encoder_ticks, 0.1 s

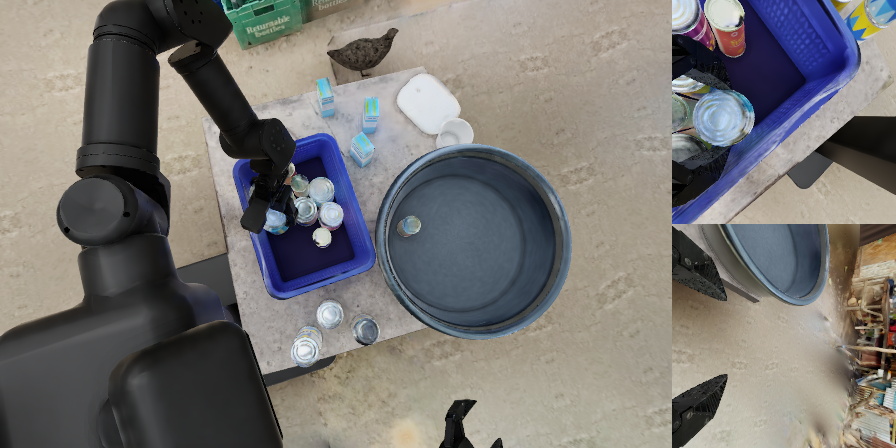R joints 7 -8 -19 -116 12 46 41, 482 -348 205, 78 19 -59, 25 -97 1, 95. L joints 94 105 32 -122 -14 5 -33, 121 265 80, -22 -26 -94, -77 64 0, 72. Camera 239 81 1113, 4 11 -99, 95 -30 1
2129,1960,1833,733,2181,2577,2514,95,3121,3240,2412,666,1890,2104,1674,72

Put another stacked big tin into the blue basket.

2129,1960,1833,733,2181,2577,2514,95,3130,3254,2414,677,1895,2104,1685,30
